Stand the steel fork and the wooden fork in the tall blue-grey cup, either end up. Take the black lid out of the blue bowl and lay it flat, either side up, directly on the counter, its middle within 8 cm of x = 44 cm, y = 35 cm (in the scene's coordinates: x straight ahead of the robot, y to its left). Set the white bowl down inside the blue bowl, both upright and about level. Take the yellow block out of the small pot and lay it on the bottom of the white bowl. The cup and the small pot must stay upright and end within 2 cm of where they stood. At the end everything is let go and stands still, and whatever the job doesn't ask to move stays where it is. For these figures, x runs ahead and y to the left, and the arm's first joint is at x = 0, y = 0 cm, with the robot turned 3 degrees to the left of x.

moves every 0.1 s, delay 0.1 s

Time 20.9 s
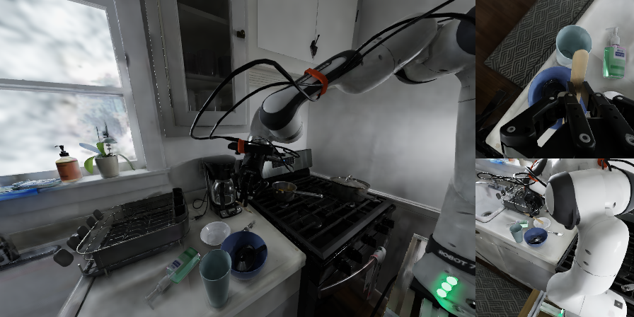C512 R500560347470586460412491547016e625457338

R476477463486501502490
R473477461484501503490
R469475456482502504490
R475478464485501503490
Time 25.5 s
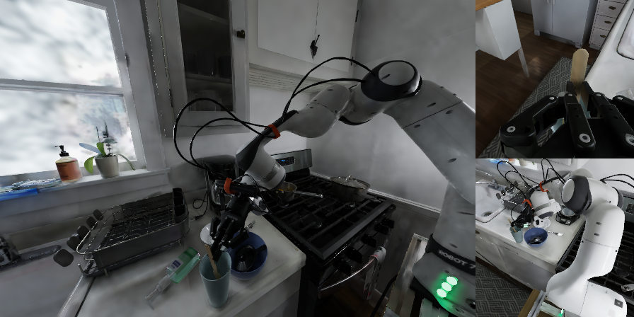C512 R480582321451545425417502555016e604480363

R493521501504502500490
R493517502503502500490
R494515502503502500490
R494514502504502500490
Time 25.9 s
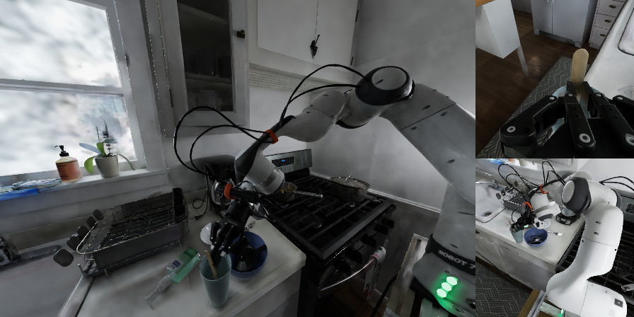C512 R479586321451545425417502555016e603482364

R494515502504502500490
R494516501504502500490
R494516501504502500490
R494514502503502500490
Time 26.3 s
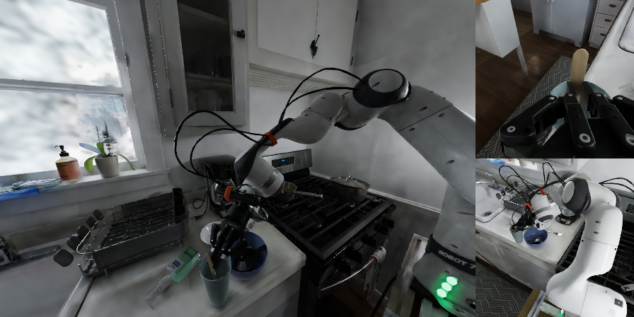C512 R479588321451545425417501555016e602484365

R494511502503502500490
R494508502503502500490
R494507502504502500490
R495506502504502500490
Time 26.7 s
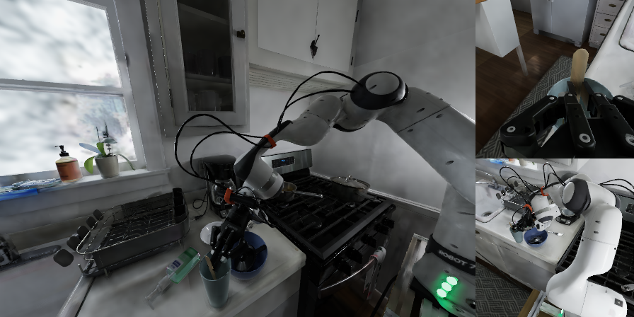C512 R479590321451545425417501555016e601485366

R495506501504502500490
R496505500503501500490
R498504500
R499502501
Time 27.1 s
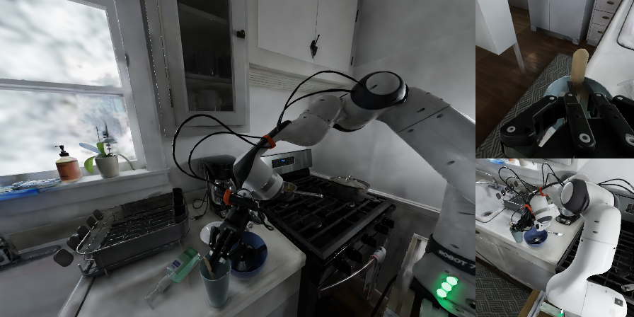C512 R478591321450546427417500556016e600485365

hold
hold
hold
hold
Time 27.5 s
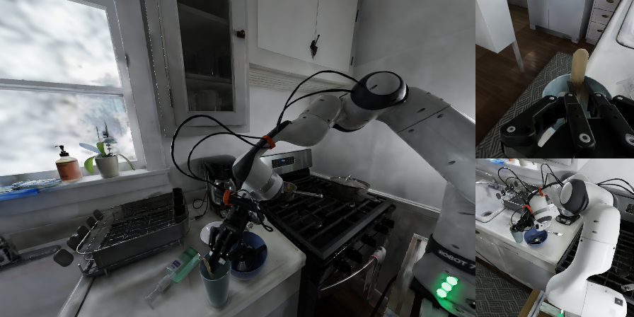C512 R478591322450547427417499556016e600485365

hold
hold
R501499499500500500514
R501499499500500500512
R501499499500500500512
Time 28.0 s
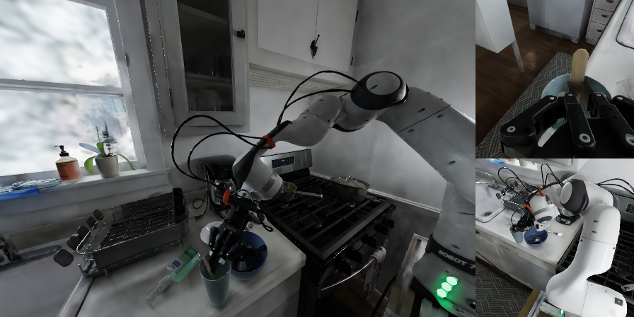C512 R478591322450547427417499557020e600485365

hold
hold
hold
hold
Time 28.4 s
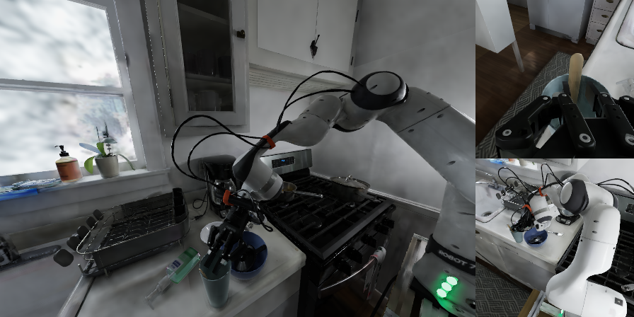C512 R478591322450547427418499557028e600485365

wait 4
R506492508
R510483514
R515476522502501498500
R521470525503502496500
R526475531506503492500
R529483536508504489500
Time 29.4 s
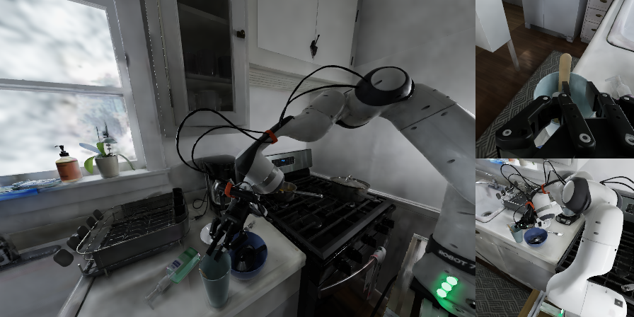C512 R478586329447549430419498559028e604481364

R529491535509504487500
R529500538509503487500
R528507540509503488500
R526511542508503489500
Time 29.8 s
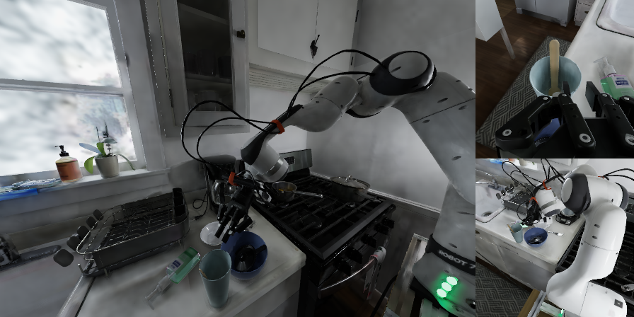C512 R484583340448558438423499564028e609474360

R524515542507503490500
R523517542507502490500
R521518541506502490500
R520518541506502491500
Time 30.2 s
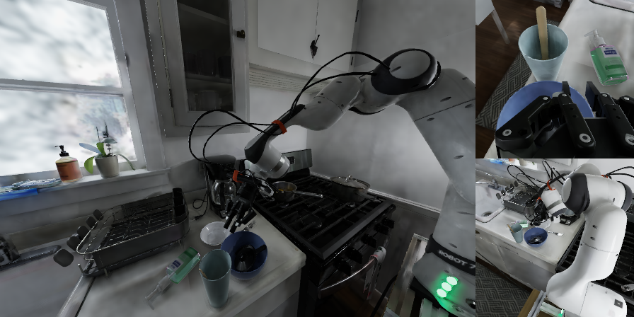C512 R489588354449566444426500567028e610473360

R517518541506502491500
R515518541506502492500
R513520541506503492500
R511523541506503491500
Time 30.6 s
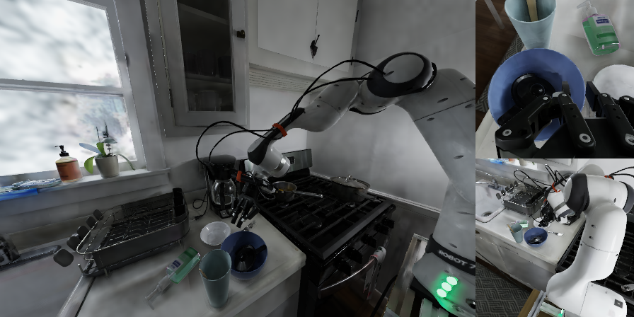C512 R495593367452572450429501570028e611473361

R509526541507503491500
R506529537507504491500
R503530532507504491500
R501529526507504491500
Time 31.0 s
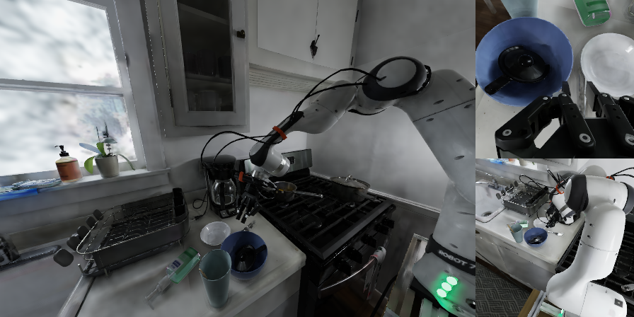C512 R500599379455578457432501573028e610475362

R500526522506503492500
R499523518506503493500
R498518514504502495500
R498517511504502495500
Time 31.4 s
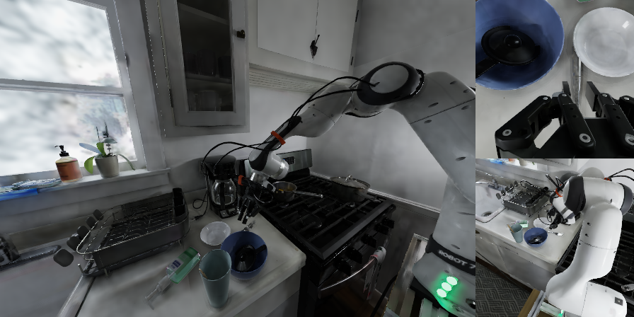C512 R501605384458583463434501576028e608477363

R498516509504502495500
R498517508505502494500
R498517507505502494500
R498517506505502494500
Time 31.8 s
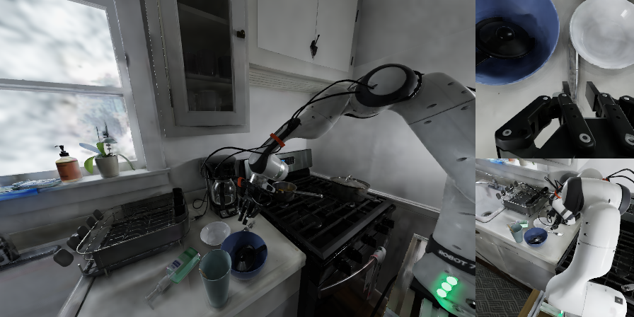C512 R501607386459585466436500577028e606478363

R498517507504502494500
R498515506503501495500
R498512505502500496500
R497510505502500497500
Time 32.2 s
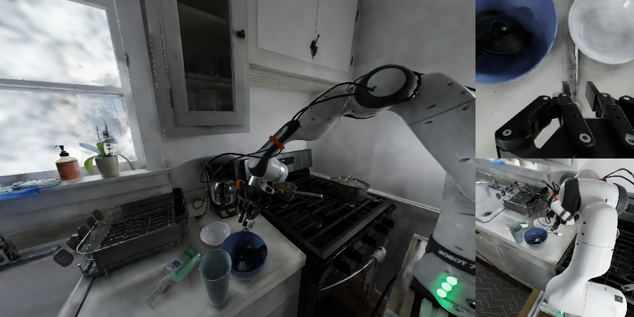C512 R502609387461587469438500578028e605478362

R497508505
R497508504
R497508504
R497507503
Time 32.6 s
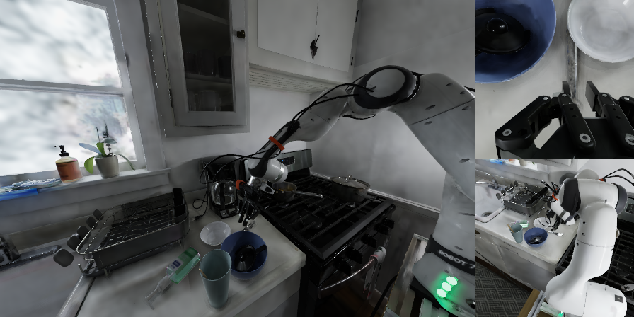C512 R502610388462588470438500578028e604479362

R498506502
R499503501
hold
hold
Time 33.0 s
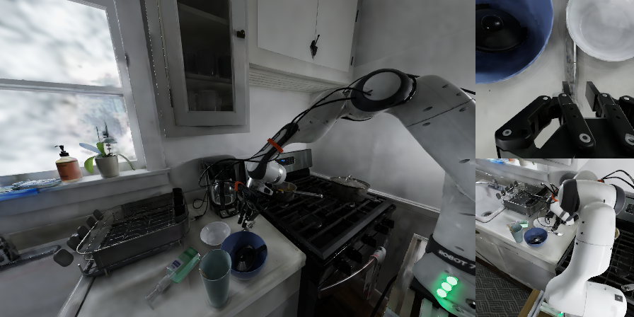C512 R501612388464588471438501578028e603480362

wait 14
R501502499
R501505499
R501507499
R501509499500499500500
R501512499
R500513499
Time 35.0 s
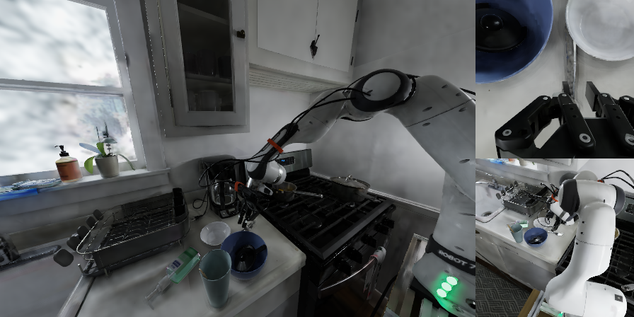C512 R501612388464588471438501578028e603480362

R500515500
R499517500500498501500
R499517500
R498517501
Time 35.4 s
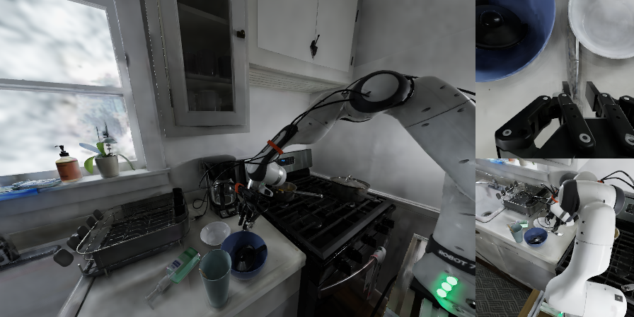C512 R502614388465589470438501578028e602481363

R497517501
R496515501
R495515501
R494515502
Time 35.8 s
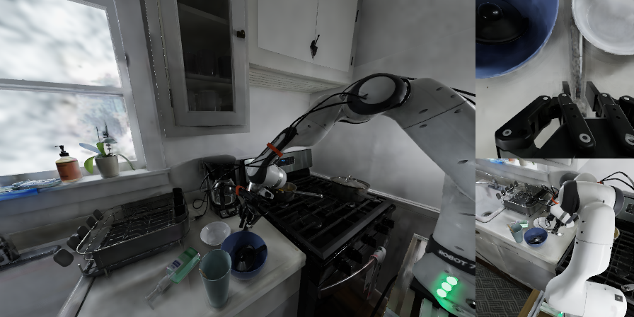C512 R502617387465589470437501578028e602482364

R494512502
R493510502
R493508502
R492507502
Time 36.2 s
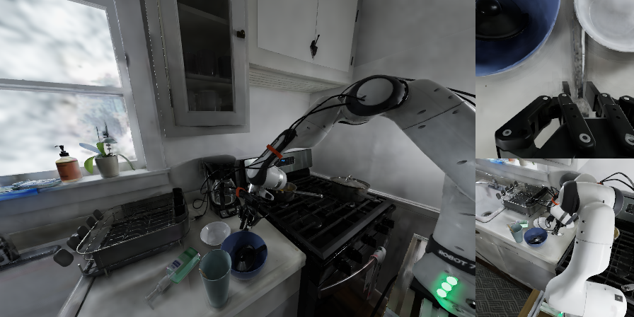C512 R503619387465589470437501578028e601483364

R492507502
R492507502
R493506502
R495505501
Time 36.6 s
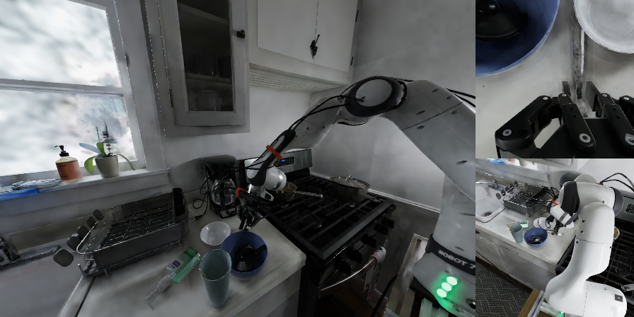C512 R502620387465589470436501577028e601484364

R497502501
hold
R499498500
R500498499
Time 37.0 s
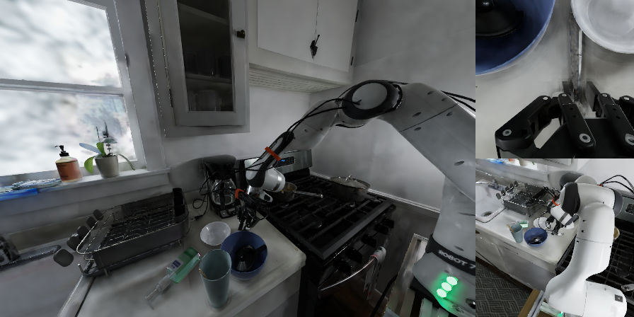C512 R501621388464588470436500577028e600486366

R500498498
R501499498
R502499499
R502499499
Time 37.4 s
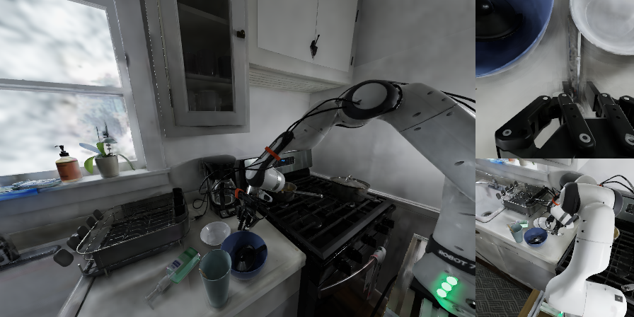C512 R501621388464588470436500577028e600486366

R502499499
R502499500
R502499500
R502499500
R502499500
R502499499
R502499499
R502499499
R502499499
R502499499500500499472
R502499499500500499472
R502499500500500499476
R502499499500500499486
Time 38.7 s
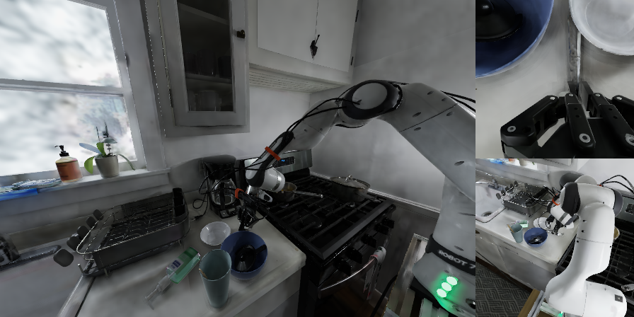C512 R501621388464588470436500577013e600486366

R502499499500500499489
R501499499500500500489
R501499499500500500489
hold
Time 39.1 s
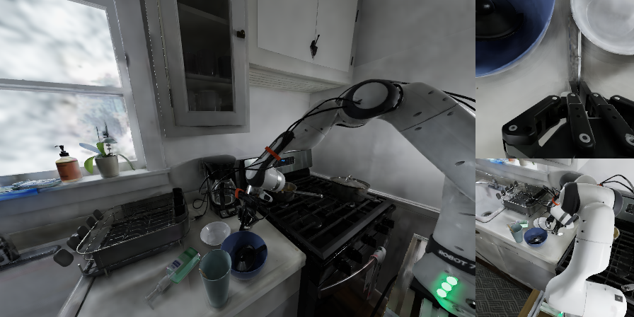C512 R501621388464588470436500577011e600485365

hold
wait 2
R511497507
R522493514
R532486520
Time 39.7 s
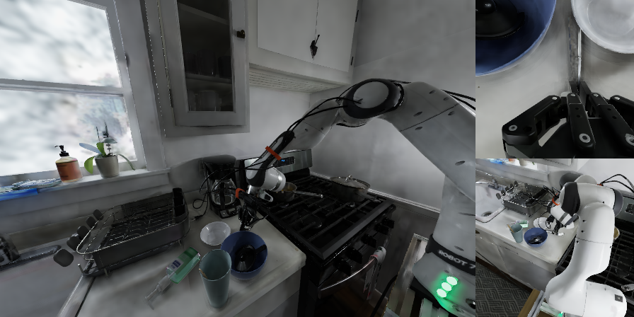C512 R502621388464588470437500577011e601484365

R539480522
R532481516
R524466510502496500490
R516452505504493500490
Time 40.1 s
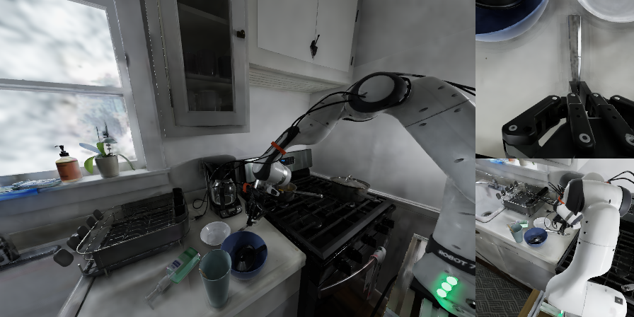C512 R512616395464589471438500578011e607479365

R510435500508490500490
R509424499510488500490
R505425491513486499490
R502431484515485499490
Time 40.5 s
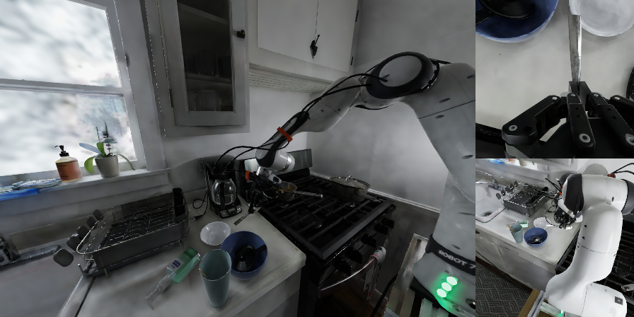C512 R513599397464590475432493573011e613470358

R500448479518484498490
R498462477520483498490
R496471477521483498490
R493475479522483500490
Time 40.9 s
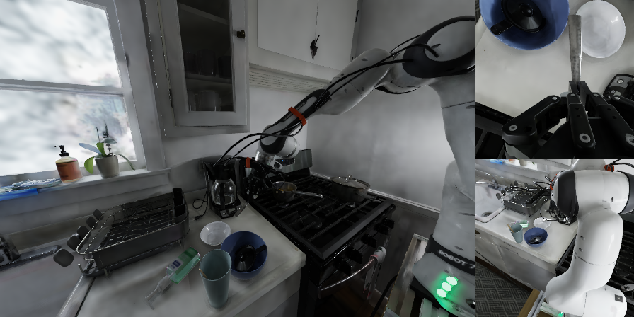C512 R511581391468593484420482558011e619462346

R488475478522483501490
R486474476523482501490
R482473472523482501490
R480472469523482502490
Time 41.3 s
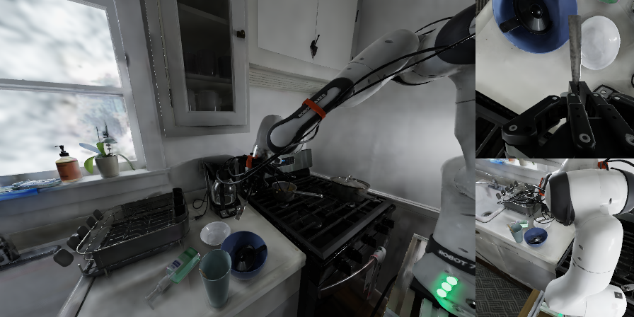C512 R508573382470595498411473538011e623458339

R478473467521483503490
R478474467520484503490
R481480474516487503490
R479481473515488503490
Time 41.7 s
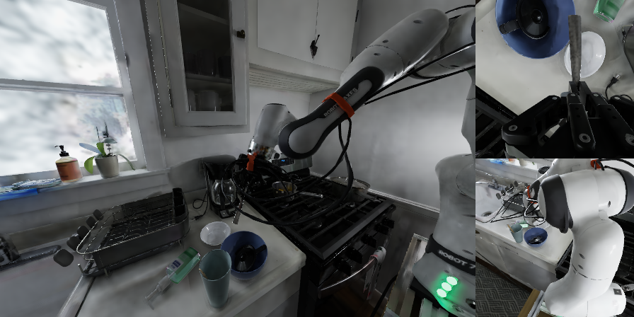C512 R503565371469594512407468516011e625456333

R477481471515488503490
R476482471515488503490
R473480467515487503490
R471479465516486503490
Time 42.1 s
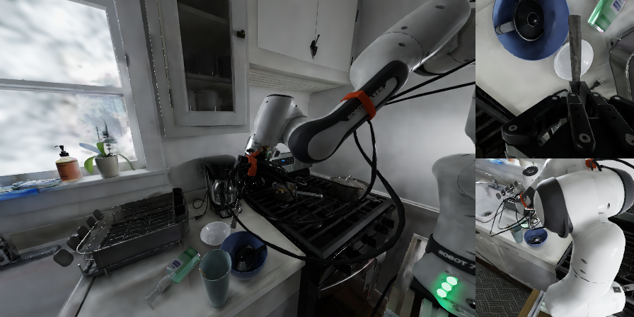C512 R499560362467592521406466500010e627455329

R471480470514487503490
R470481469515486502490
R470481468517485501490
R474485476514489501490
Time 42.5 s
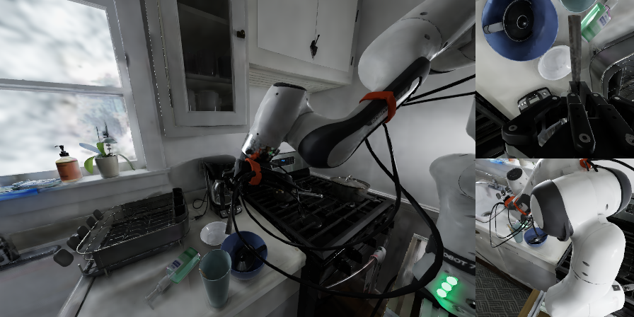C512 R494556353462588528408465484010e627455327

R473487474515488501490
R471488474517486501490
R469491472520484501490
R468494470521482501490
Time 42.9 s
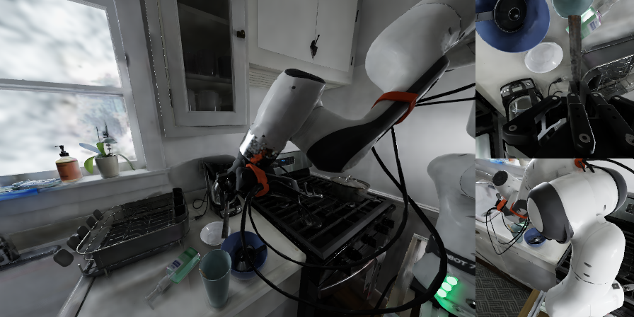C512 R489551343457582537412470464010e626455325

R468499472521482501490
R469502475520482502490
R470505479520482502490
R472507483520482502490
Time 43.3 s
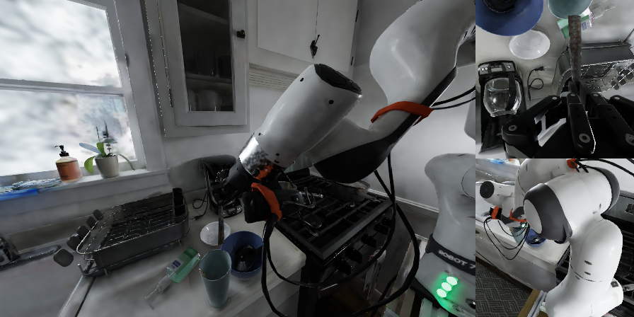C512 R485550335449573545420479443010e624456324

R476507488515487501490
R478508490513488501490
R479508492512489501490
R480508492512489502490
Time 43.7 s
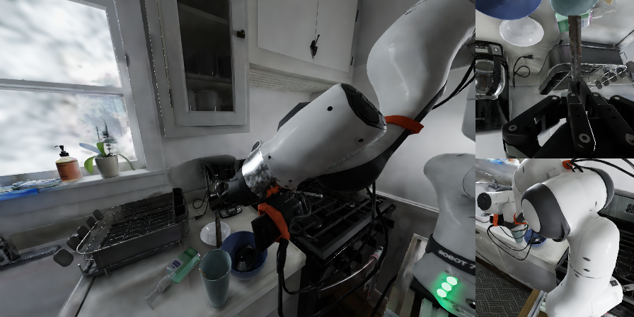C512 R482552332442566548429489430010e621457324

R482508492510491502490
R483509493509491502490
R485510494509491502490
R486511495509491501490
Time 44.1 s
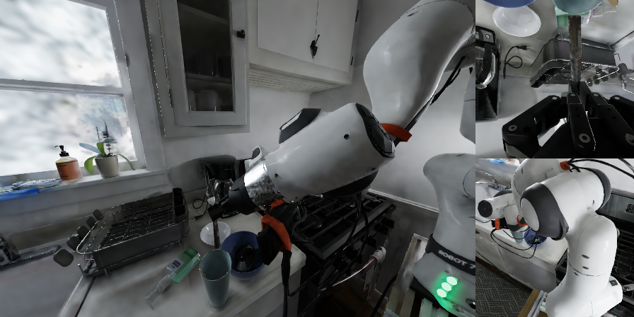C512 R481554331438561549436496424010e620458324

R488510496506494501490
R489507496504496501490
R489504496502497501490
R490503496502498501490
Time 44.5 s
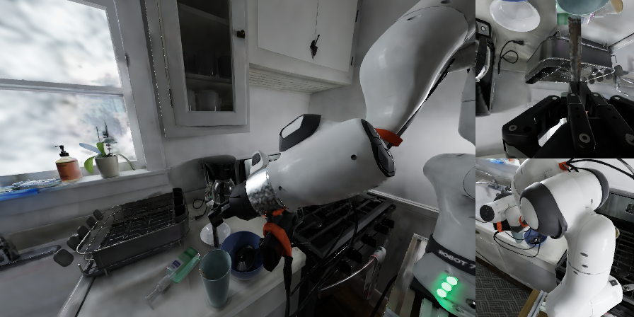C512 R480556331435558549439500421010e618458324

R490503496
R490503496
R490503496
R490502497
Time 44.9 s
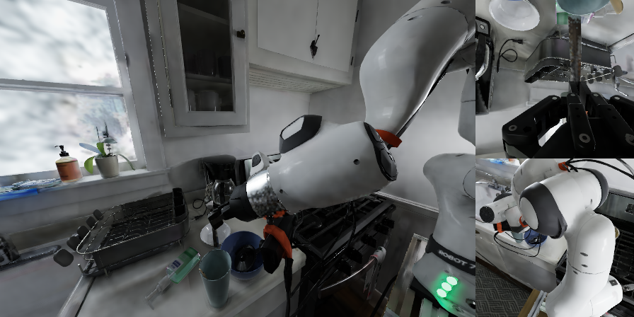C512 R480556331435557550440501420010e618459324

R492500498
R494500499
R497499499
hold
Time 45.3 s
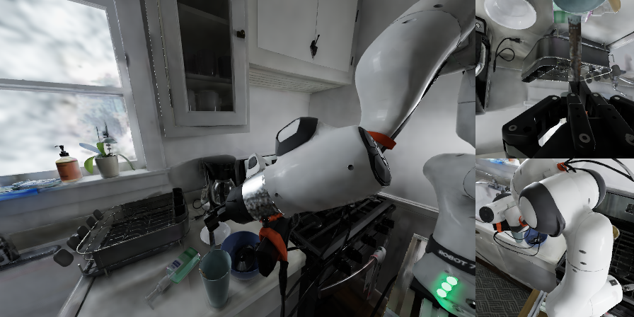C512 R477557330434557549441501420010e616459325

hold
hold
R502499500
R502500501
R502500501
R502500501
R502500501
R502500501
R502500501
R502500501
R502500501
R502500501
R502500501
R502500501
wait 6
R501511499
R501524499499500499490
R500539499
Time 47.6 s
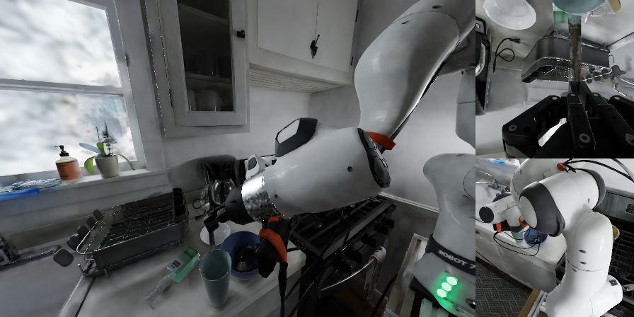C512 R477557330434557549441501420010e615460325

R498549499
R495547499
R493549499
R492546498
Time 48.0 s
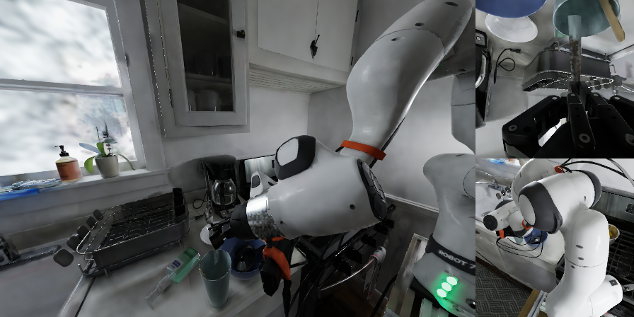C512 R480569330435558549441501419010e611462326

R491543498
R490531497
R488527496
R487522496
